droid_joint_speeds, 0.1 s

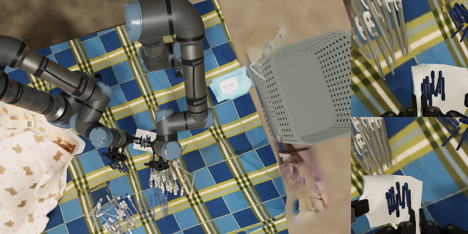R joints -44 -67 -148 -38 95 74, 306 -93 107, 13 27 -96, -44 -85 -30, 9. L joints -98 -88 -126 -61 74 17, 354 -14 106, -13 -26 -96, -41 -87 29, 8. Camera 333 95 1493, -5 2 -100, 29 96 0

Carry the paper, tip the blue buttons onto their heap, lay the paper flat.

[-0.23, -0.04, 0.03, -0.02, 0.09, -0.31, 1.00, -0.11, -0.09, 0.07, 0.08, -0.01, -0.20, 1.00]
